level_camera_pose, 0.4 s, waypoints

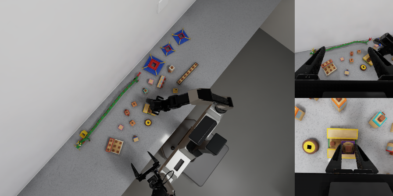R 30 1215 158, -48 86 15, 31 0 95, 30. L -37 924 -160, -58 11 81, 81 5 58, 99. Camera 1303, 0 99 17, 100 0 0
R508804289452586515531500595030 L491731210442511581581505558099

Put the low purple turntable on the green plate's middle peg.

R507809288453587516534500594000
